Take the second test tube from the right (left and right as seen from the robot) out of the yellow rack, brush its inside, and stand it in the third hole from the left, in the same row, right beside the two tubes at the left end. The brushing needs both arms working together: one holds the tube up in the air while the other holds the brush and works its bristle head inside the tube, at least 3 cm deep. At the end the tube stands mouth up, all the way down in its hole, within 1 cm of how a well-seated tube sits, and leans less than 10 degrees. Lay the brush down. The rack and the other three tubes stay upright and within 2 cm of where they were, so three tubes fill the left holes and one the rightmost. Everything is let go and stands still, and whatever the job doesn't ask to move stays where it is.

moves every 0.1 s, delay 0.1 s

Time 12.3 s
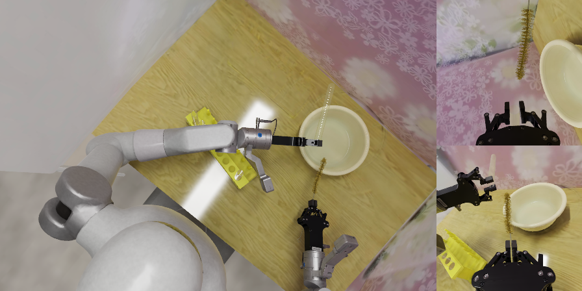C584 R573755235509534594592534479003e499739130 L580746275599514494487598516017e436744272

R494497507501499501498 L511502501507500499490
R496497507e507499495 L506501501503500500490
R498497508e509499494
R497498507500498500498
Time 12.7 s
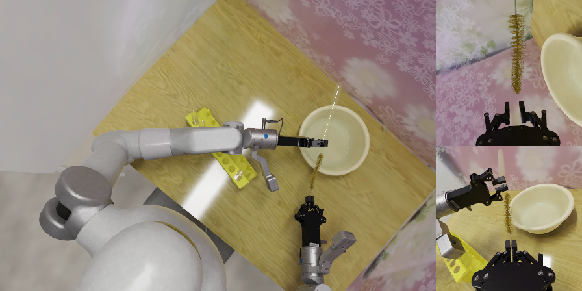C584 R571754238508533594591535480003e500739129 L583746275599513495488597522017e439743273

R497497506
R498497506
R498498507
R498498505e506499496
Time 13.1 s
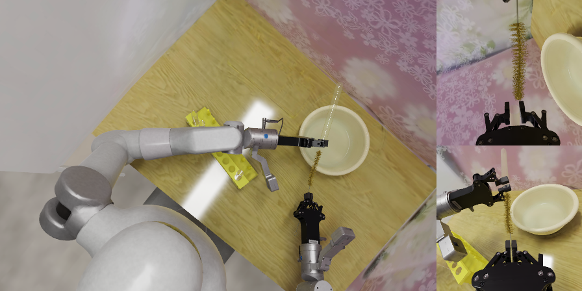C584 R570754239507533594591536481003e502739129 L583747275599514495488597522017e439743273

R499498503e506498494
hold
hold
hold
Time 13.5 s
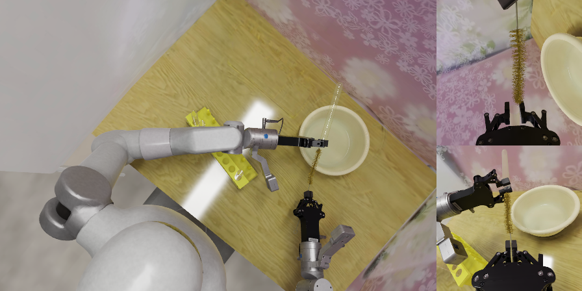C584 R570753240507533594591536481003e504739128 L583747275599514494488597522017e439743273

hold
R501498500501498500498
R503496500501497499498
R506496500500497498498
R505496501
R504498503
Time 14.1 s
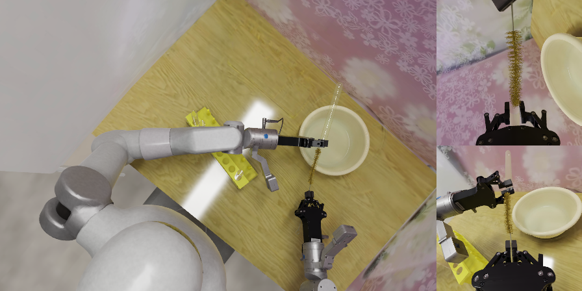C584 R571752240504532595592535484003e506739127 L583747275599514494488597522017e439743273

R503498505
R503498506
R502498506
R502499506
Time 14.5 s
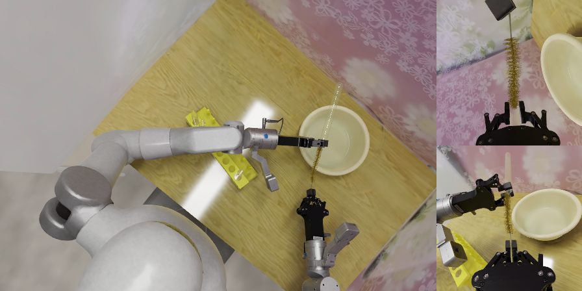C584 R572751242504532595592535485003e508740129 L583747275599514494488597522017e439743273

R502499505
R503499505
R503499505
R502499506
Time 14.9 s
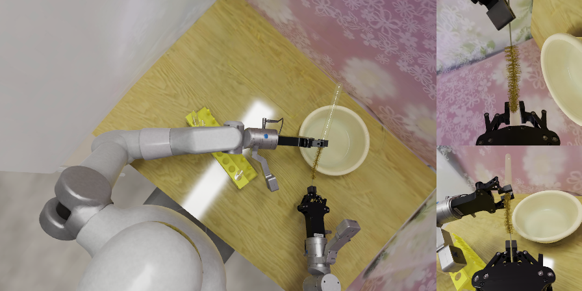C584 R573751244503532595592535485003e510741130 L583747275599514494488597522017e439743273

R502499505
R502499505
R502499505
R502499506
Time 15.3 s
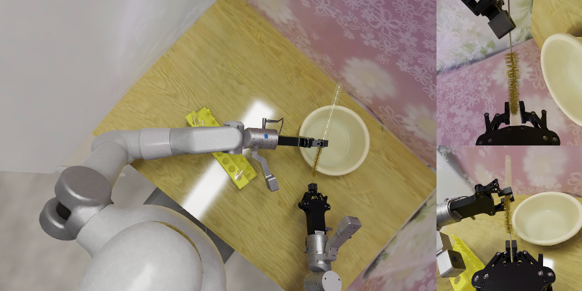C584 R573751246504532595592535485003e511742131 L583747275599514494488597522017e439743273

R503499506
R502499504
R502499504
R502499505
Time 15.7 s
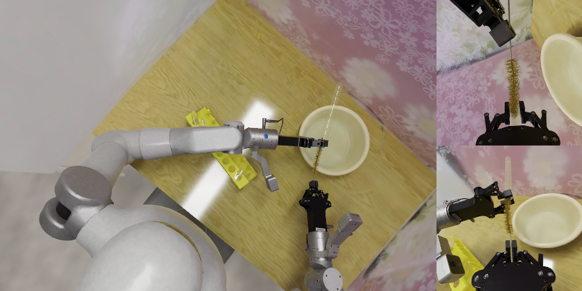C584 R574750248503532595592535485003e512743133 L583747275599514494488597522017e439743273

R502499506
R503499506
R502499504
R502499504
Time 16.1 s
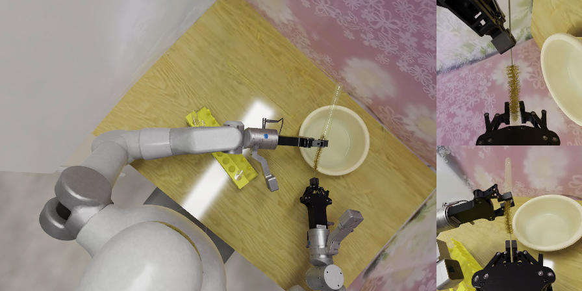C584 R574750250503532595592535485003e513744134 L583747275599514494488597522017e439743273

R502499506
R503499507
R503498506
R502499506
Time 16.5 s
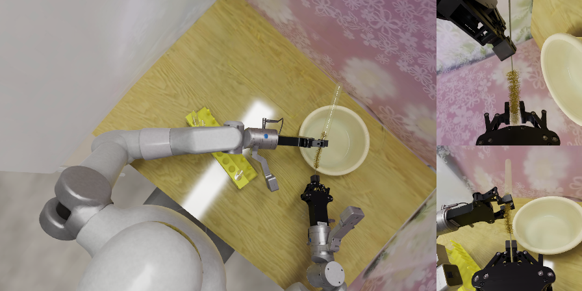C584 R575750252503532595592535485003e515745136 L583747275599514494488597522017e439743273

R502499504
R501500501
hold
hold
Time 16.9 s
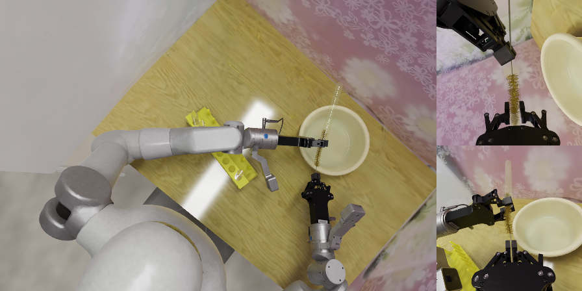C584 R575749253503532595592535485003e516746138 L583747275599514494488597522017e439743273

R505498509
R509496518
R509493523
R508493523
R503498505
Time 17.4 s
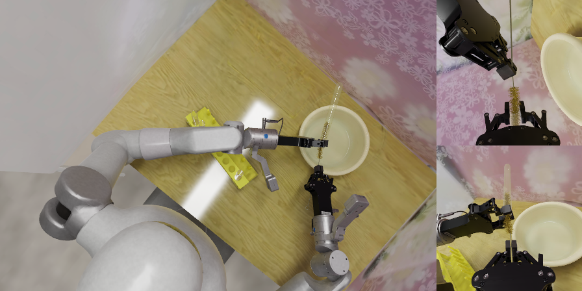C584 R578748260503532595592535485002e519747141 L583747275599514494488597522017e439743273

R498501487
R496504478
R495506477
R499503495
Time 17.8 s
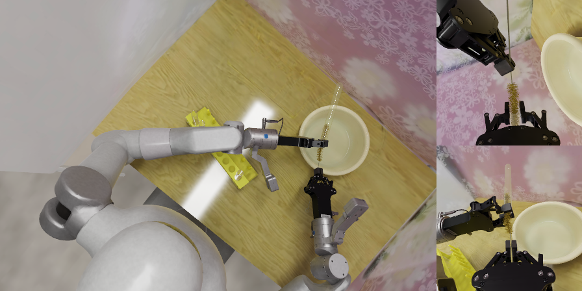C584 R576749254504531595593535485002e519747140 L583747275599514494488597522017e439743273

R504499512
R506494522
R507494523
R503497505
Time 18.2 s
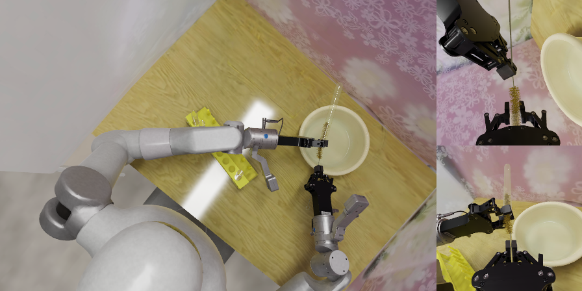C584 R578748261503532595592535485002e519747141 L583747275599514494488597522017e439743273

R498501487
R496505478
R495506477
R499503495
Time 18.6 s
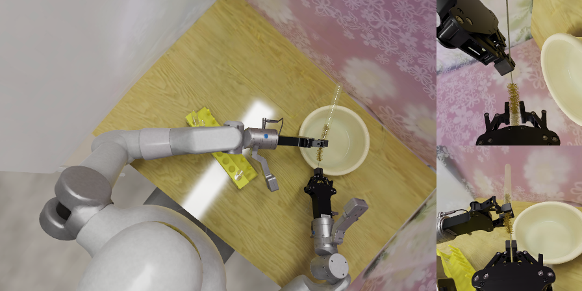C584 R576749254504531595593535485002e519747140 L583747275599514494488597522017e439743273

R504499513
R506495522
R507494523
R502498502
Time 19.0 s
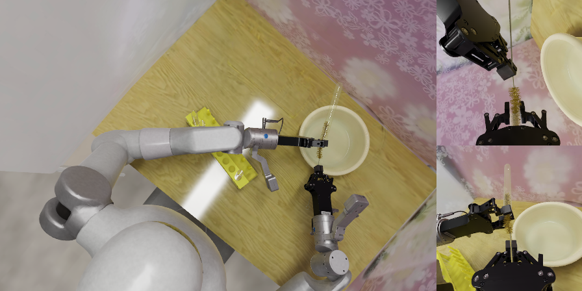C584 R577748261503532595592535485002e519747140 L583747275599514494488597522017e439743273

R497502481
R493507468
R492508467
R494507477
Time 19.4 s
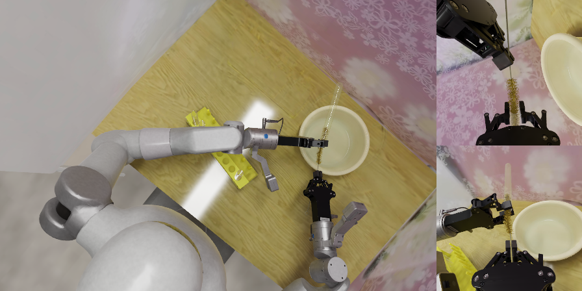C584 R575749251504531595593535485002e516745136 L583747275599514494488597522017e439743273

R495506481
R495504482
R496505483
R496504487
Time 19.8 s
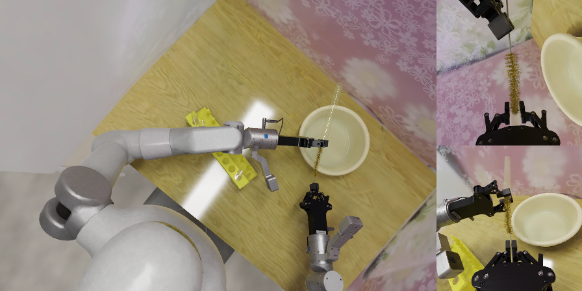C584 R574751245504532595593534485002e511742131 L583747275599514494488597522017e439743273

R497503491
R498502493
R498501493
R498501493
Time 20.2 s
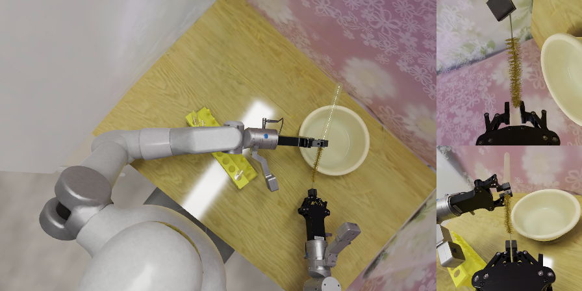C584 R573752241504532595593535485003e509740128 L583747275599514494488597522017e439743273

R498501494
R498501494
R498501494
R499501496
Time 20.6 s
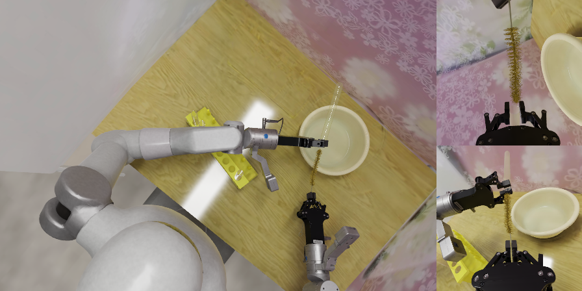C584 R572752239504532595593535485003e507739127 L583747275599514494488597522017e439743273

hold
hold
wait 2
R508502490 L489495501492499500490
R516505480499501499498 L478490502484498501490
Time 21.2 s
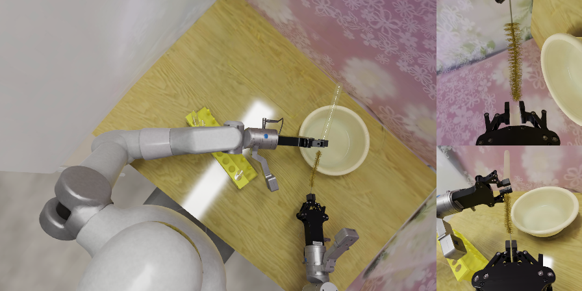C584 R572752238503532595593535485003e507738126 L582746275599514494488597520017e438744273

R526511486496503498498 L473489504482497502490
R529511497495503497498 L473488504482497501490
R531508507496503496498 L473488504482497501490
R531508511496504495498 L473489505483497502490
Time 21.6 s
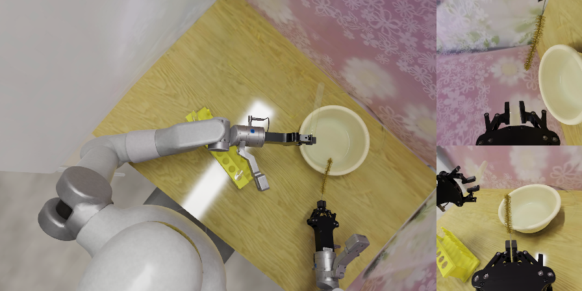C584 R583757234509537593593531479003e512739126 L570741276599515494484598490017e428745270

R531508512496504495498 L472489504483497501490
R530507512496503496498 L472490504482497501490
R531507513496503496498 L472492503482497502490
R531506513497504496498 L472491503482497502490
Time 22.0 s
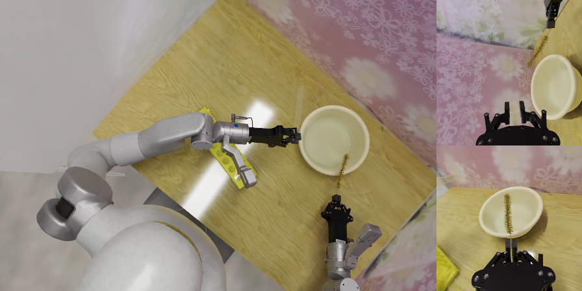C584 R594760237515541590593525473003e520742130 L561738277598516494483593467017e420746266

R531506513497504496498 L471492503482497501490
R530507512496503496498 L471493503482496501490
R531507512496503495498 L471495503482497502490
R531507512496504495498 L471494502482497502490
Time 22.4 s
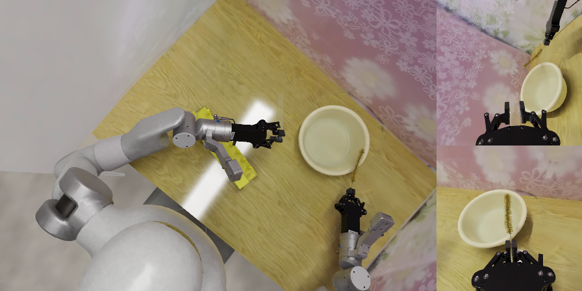C584 R608765242523545586592517466003e529744136 L548734278598517493482577439017e410745261

R531506513496504496498 L471495503483497502490
R531506513496503496498 L470495501482497502490
R530507512496503496498 L470497502482497502490
R529509511496504496498 L470497501483497502490
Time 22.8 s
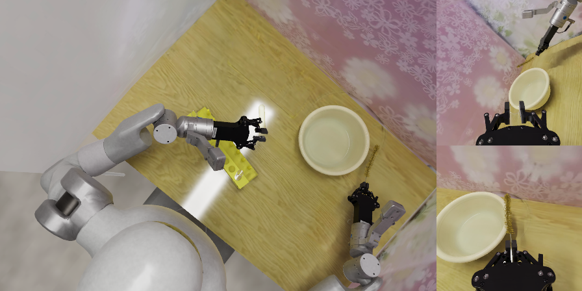C584 R620768246530549582591510460003e537745142 L536732279598518492483557420017e401743255

R527512511497503496498 L470498502482497502490
R524515510497503496498 L469497501482497502490
R519520507497503497498e506503516 L468498502483496502490
R514522506498502497498 L467498502482497502490
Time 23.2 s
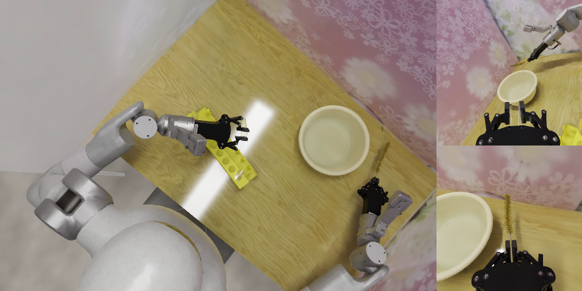C584 R629774249536551578590504456003e542746147 L525731279598519491485536408017e394741248

R508522505498502499498 L466500504483497502490
R505520503 L468500506486497502490
R504515503499501499498 L474501504489498502490
R503512502 L480501504493498501490
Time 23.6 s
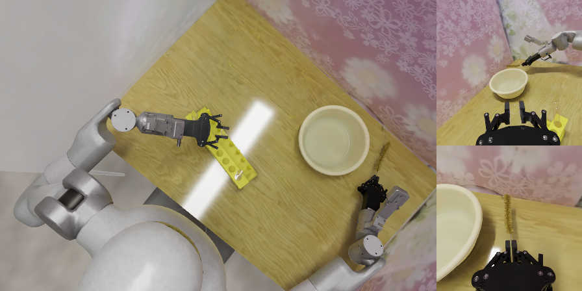C584 R632784250539552576589501454003e542747151 L510731281598519490487512401017e387737240

R501509502 L484501504495498500490
R501508501 L486501504495499500490
R501507500 L489500503496499500490
R501505500 L491501503497499501490
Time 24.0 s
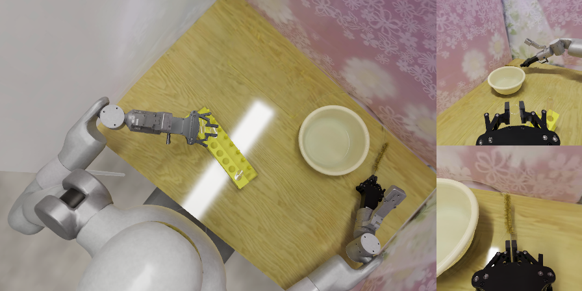C584 R632787251539552576589501454003e542747152 L505731282598519490489506401017e385735236

R500504501 L493500502e495495499
R500503501 L494500502498500500490
R501503501499501499498 L494501502
R501504501 L494500501498500500490
